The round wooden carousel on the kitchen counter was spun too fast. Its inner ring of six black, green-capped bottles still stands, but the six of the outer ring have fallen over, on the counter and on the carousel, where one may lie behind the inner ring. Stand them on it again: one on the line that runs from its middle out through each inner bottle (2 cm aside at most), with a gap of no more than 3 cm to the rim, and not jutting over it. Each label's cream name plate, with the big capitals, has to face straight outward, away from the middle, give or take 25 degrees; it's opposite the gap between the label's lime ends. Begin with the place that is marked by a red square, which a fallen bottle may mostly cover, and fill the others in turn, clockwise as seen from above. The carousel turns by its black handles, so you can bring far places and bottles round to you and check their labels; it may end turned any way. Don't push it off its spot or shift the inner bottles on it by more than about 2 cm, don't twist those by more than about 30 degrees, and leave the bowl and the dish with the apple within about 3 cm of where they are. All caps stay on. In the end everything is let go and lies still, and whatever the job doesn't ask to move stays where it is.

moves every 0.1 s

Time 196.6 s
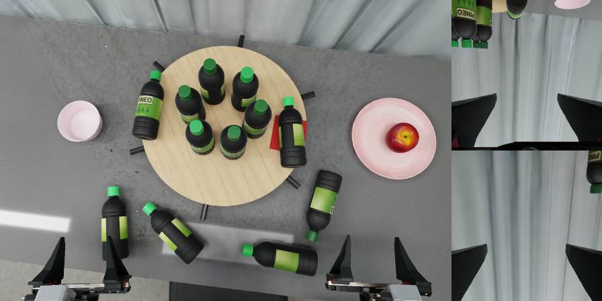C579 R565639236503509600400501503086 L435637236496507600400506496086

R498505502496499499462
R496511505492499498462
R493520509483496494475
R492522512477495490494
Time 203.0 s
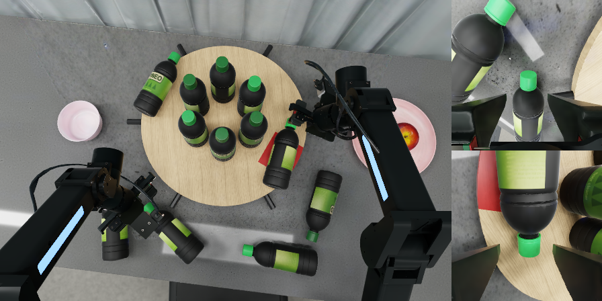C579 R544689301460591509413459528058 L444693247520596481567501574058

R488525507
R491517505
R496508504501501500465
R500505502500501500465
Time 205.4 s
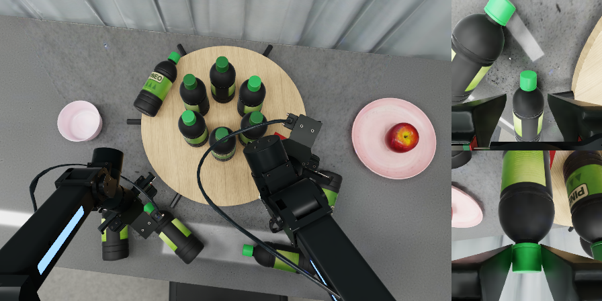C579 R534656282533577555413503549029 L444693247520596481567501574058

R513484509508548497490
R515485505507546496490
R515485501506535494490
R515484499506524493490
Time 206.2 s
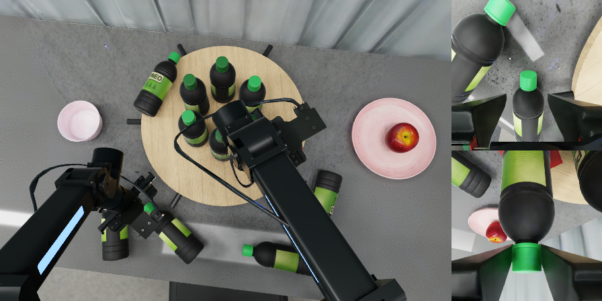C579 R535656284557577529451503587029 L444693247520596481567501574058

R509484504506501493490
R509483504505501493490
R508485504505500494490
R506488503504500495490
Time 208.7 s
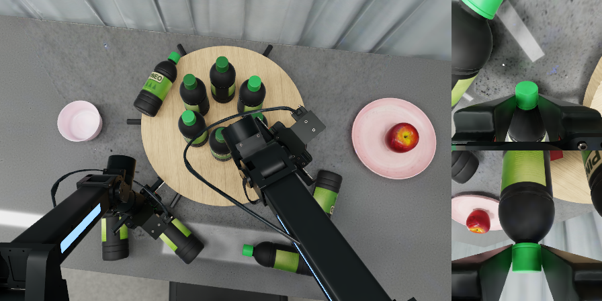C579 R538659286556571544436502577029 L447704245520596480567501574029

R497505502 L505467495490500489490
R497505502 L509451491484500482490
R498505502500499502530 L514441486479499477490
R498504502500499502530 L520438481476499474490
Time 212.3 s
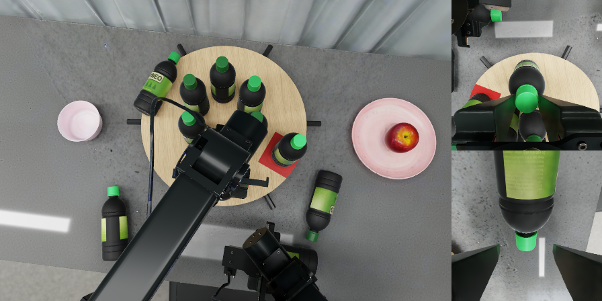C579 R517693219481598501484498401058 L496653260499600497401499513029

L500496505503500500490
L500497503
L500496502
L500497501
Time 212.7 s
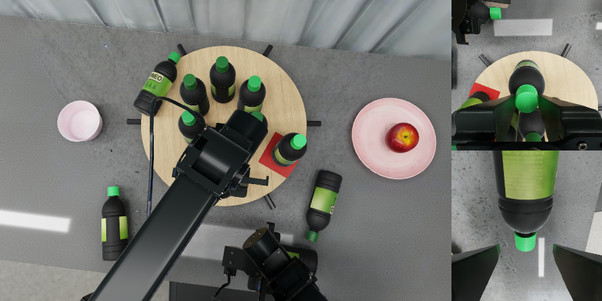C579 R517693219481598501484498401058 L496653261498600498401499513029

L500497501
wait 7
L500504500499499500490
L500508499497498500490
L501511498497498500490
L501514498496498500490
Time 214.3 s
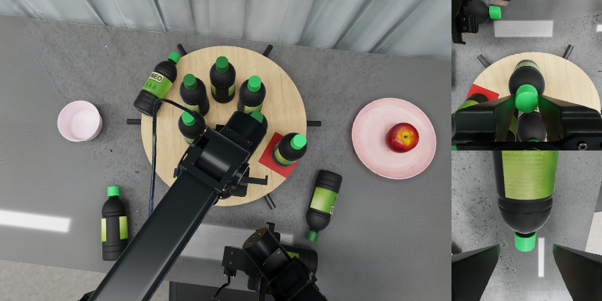C579 R517693219481598501484498401058 L496656261499600497401499512029

L500511499
L500509499
L500507498498499500529
L500506498498499500529
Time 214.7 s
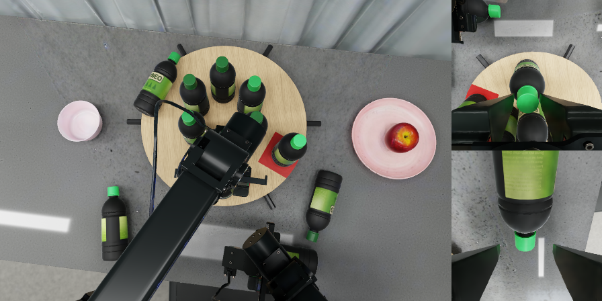C579 R517693219481598501484498401058 L496658261499600497401499512036

L500496498498499500521
L500488498
L493482504498505495491
L486483509499511491490
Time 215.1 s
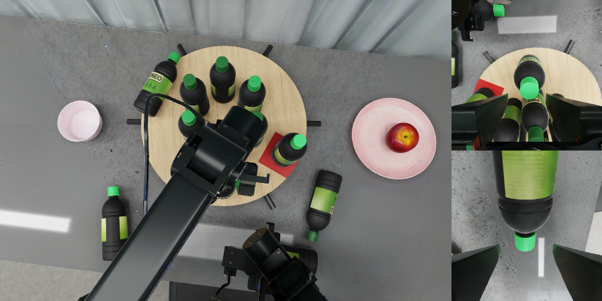C579 R517693219481598501484498401058 L496650263504600500401504516051

L469496526502519487494
L459508539505525486500
L451526546508530487500
L450535546509532488500
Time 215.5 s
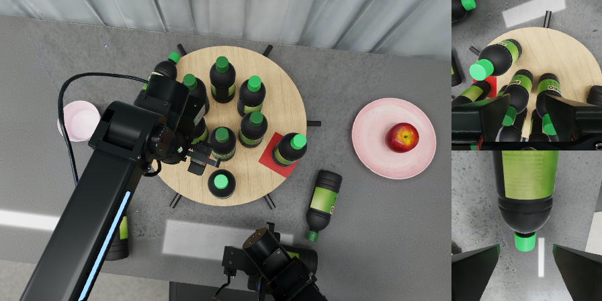C579 R517693219481598501484498401058 L477650277520598506411516542048

L452541542511533488500
L453546539513533489500
L452551535514534490500
L452552533516534491500
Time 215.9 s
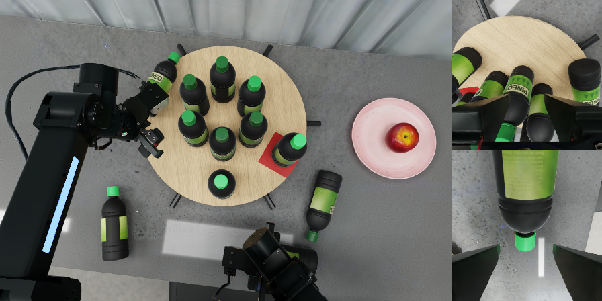C579 R517693219481598501484498401058 L456664291534593514435513575048

L452554528518534492500
L453555525520534492500
L455556522523534493500
L456557520525534495500
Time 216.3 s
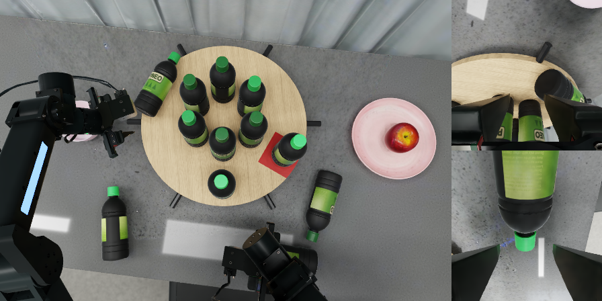C579 R517693219481598501484498401058 L437680300544587521464496593048

R498506501 L470554518525533499500
R497513501 L483553515524531502500
R494523502 L506545510515520501500
R493530503 L517539506506509498500
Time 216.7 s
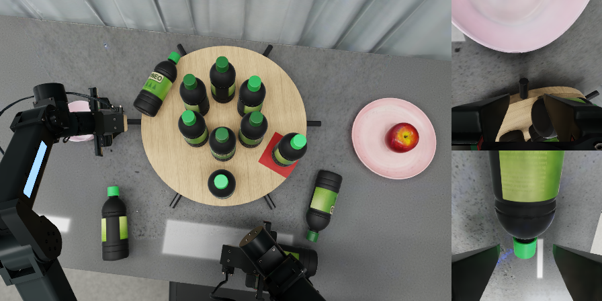C579 R515699219481598500485497401058 L427697307548582530499466594048

R494526502 L521532503500503496500
R495518503 L520531500497501496500
R497509502501502501465 L512523496496500496471
R499505501501501501465 L507517494497500496471
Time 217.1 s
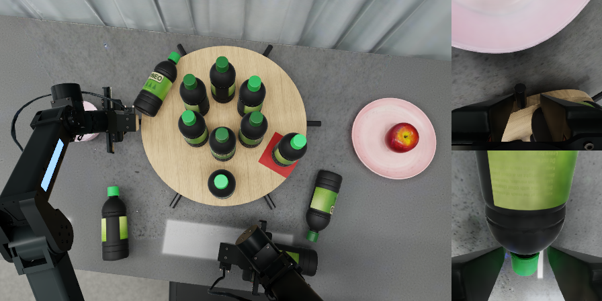C579 R514705219481598500484497401038 L432703310549582529502465594029

R500502501501501500477 L505514489497498496482
R501502499500501500493 L504512488498496496500
R509498498500501499493 L505509476498491496500
R517493496500500499493 L504508465497486497500
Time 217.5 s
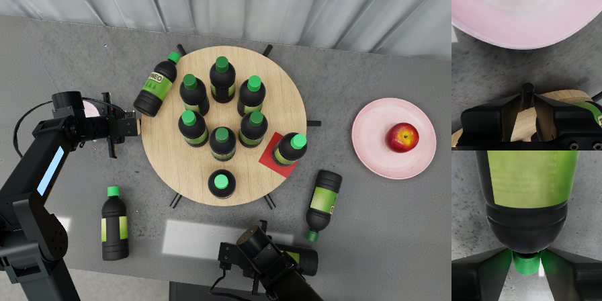C579 R515705219480598501484498401030 L432703306547581536495462592019

R533476492499500494490 L507511449495480496500
R544462490498500490490 L510514440494476496500
R544448490497500484490 L516517433493473496500
R540442489495499479490 L519515436495472497500
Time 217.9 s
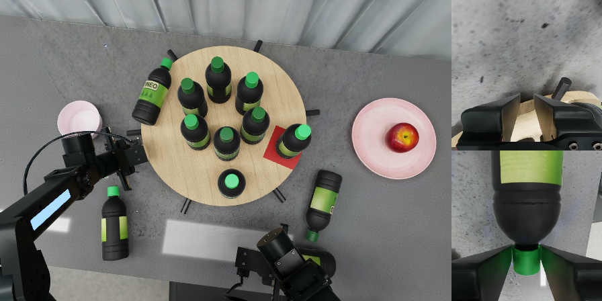C579 R527689218490599500483498401030 L437705284536582544469467589019

R525442492496499488490 L523505447500472497500
R513446494499500498490 L526502452501471497500
R505459496502500513490 L531504452501471497500
R500470498505499524490 L533504453500470497500
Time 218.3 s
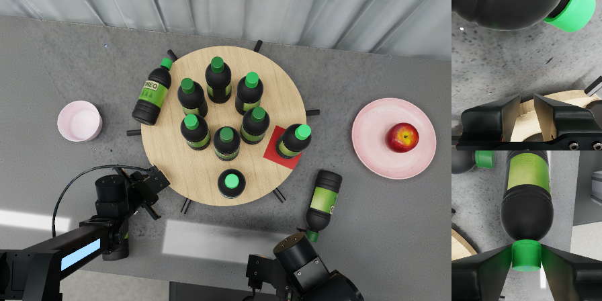C579 R531672217485599500482498402029 L448705266519582554442465574019

R498478499507499530490 L533503460500472497500
R495480500508498533490 L530502465500474497500
R492479503509498534490 L524503472500478497500
R489477505510497535490 L519504475499482498500
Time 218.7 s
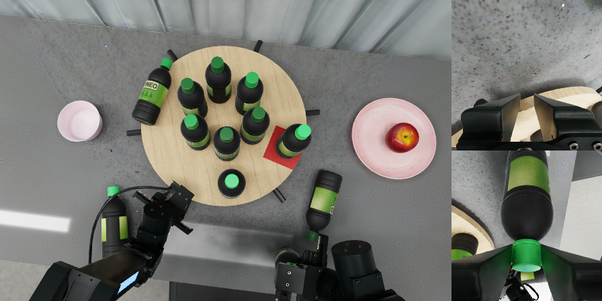C579 R532667216450587506481495402029 L461704256505581559424464555019

R485468508509495529490 L511505482499487498500
R483460511507492522490 L505506485498490499500
R470459527505488515490 L499499483497494500500
R460463541503485511490 L496492480497497500500
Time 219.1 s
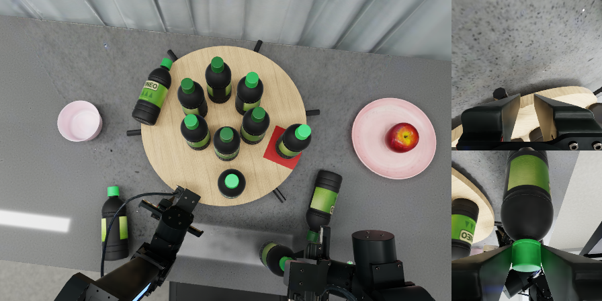C579 R528659220436576505488496401029 L464703254500580560419465547019

R450473554503483509490 L494480479493493494500
R447480559502483509490 L492473479488487488500
R446486561502483508490 L490467496482478481539
R446486559501484508490 L487467511477471477539
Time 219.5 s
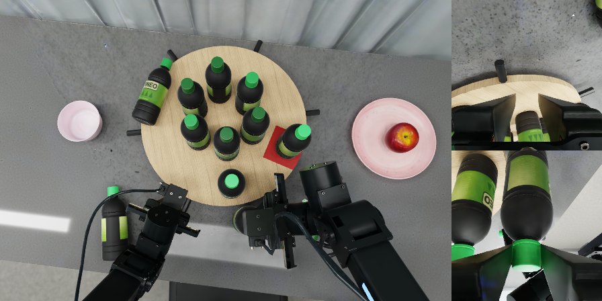C579 R509656244435576490511496401029 L462687254504585552407484533041

R451485550500486508490 L484469526475467476526
R456484542500489508490 L484474530473467477507
R467482533503492508490 L481484538472467480500
R476481526504495508490 L479493542472467483500
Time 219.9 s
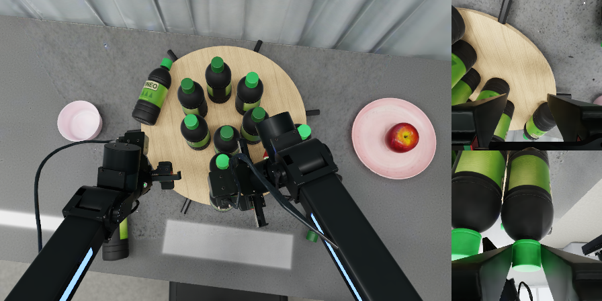C579 R496655257437575479522492403029 L455673273511594533402515491057

R486483515503497507490 L475511544474469486500
R491486510504498507490 L472524545475471488500
R493486508505499507490 L473533538479478492500
R493486508505499507490 L475534531484483495500
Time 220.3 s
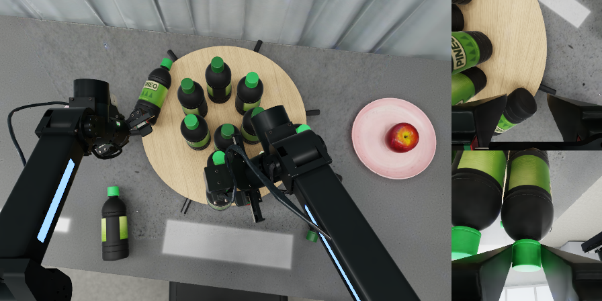C579 R494655258437574478524491403029 L443677294515597517413521455057

R493486508505499507490 L484526519489489497500
R493486508505499507490 L491518511492493498500
R494488508505499506490 L498513501494496498500
R496491507504500505490 L500513496495498498500
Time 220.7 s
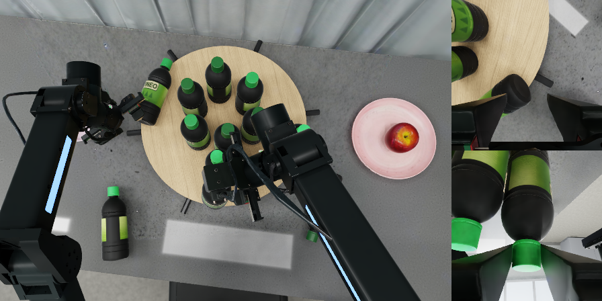C579 R493653259434571478525493403029 L439679300515598514417520447057

R499495505503500502490 L501515493496499498500
R501497504 L501514494496499499500
R502499503 L501514494496500499500
R502499503 L502512495497500499500
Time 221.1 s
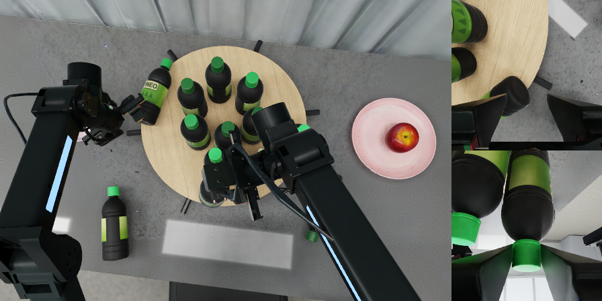C579 R492652259432570479525495403029 L439681299516598512418520447057

R502500502 L501511496
R502501502 L501507498
R501501501 L500504499
R501502501 L500502499
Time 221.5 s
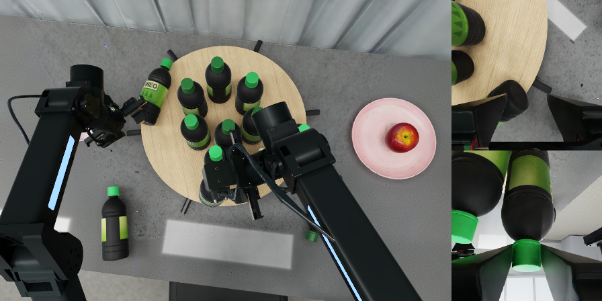C579 R492651260432570479525496403029 L439682298516598511418519447057

R501502501
R501502501
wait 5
R501501498
R501501494
R500501490
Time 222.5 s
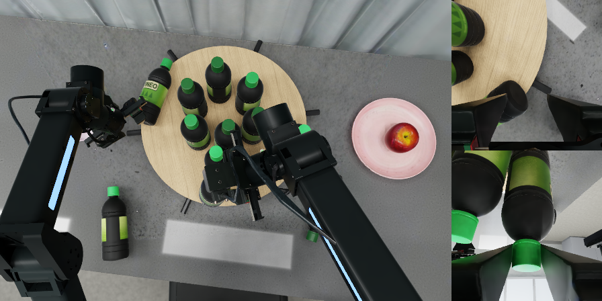C579 R493651259433571481525497403029 L439683298516598511418519447057

R499501487
R498501484 L507495496499501499500
R498500482 L514490492
R500499476496500501490 L530474482500505500500
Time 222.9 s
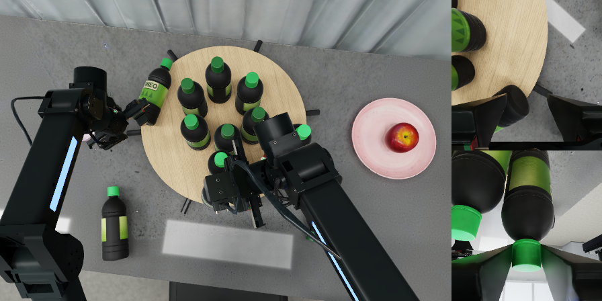C579 R494652256434573484525501403029 L442682296517598509417519447057

R503499470495500502490 L543458476501509500500
R514499464494500502490 L550446473503512502500
R522499459492500503490 L549444470504513503500
R536500457490500503490 L548447467505514506500
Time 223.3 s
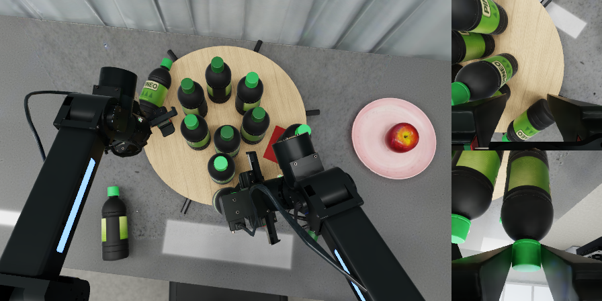C579 R502652250434574488524505403029 L461663287517598511409520462057

R542499457490499503490 L549449467506514507500
R544499459489499504490 L553459466508516510500
R540498461489498504490 L556466465509518512500
R526497467489498505490 L552479469510517513500
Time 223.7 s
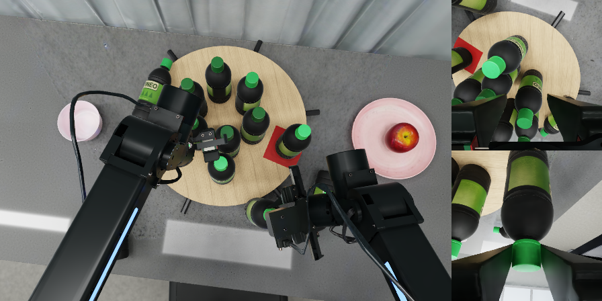C579 R522652244435575488524506403029 L484649275508598517402511486057

R514496471489499505490 L545490474510514513500
R500495475489499506490 L528493484509508510500
R492495477488500507490 L516492492507504507500
R489495479488501507490 L504492499505500504500
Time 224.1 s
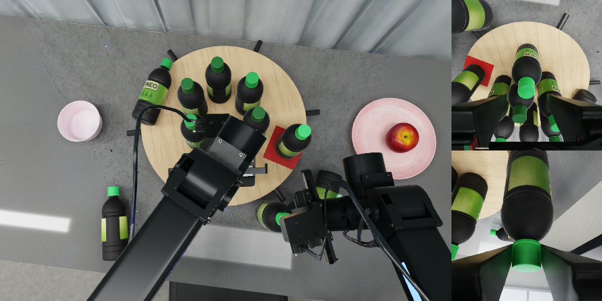C579 R526653243436576488526506404029 L495648269500597524400500499057

R489495480488501507490 L500493501503499502500
R489494480488501507490 L498495501
R489494480488501507490 L498495501
R489494482489501506490 L499495501
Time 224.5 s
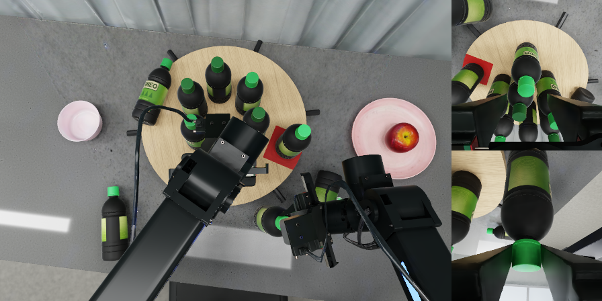C579 R526652240435574484525502403029 L495647269499597524400499498057

R492495488492501505490 L499495501
R495497494496501503490 L499496501
R498499497 L499498500
L500498500
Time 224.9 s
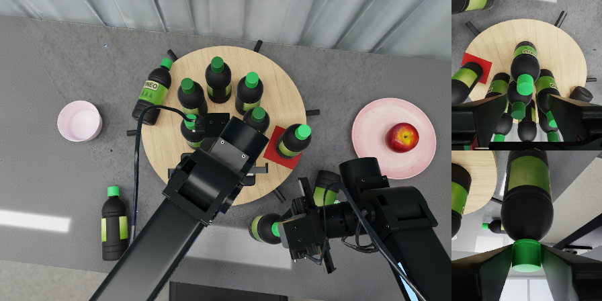C579 R524651238432571481525498403029 L495646269498597525400499498057

hold
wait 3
L501506502
L501512503
L502525506
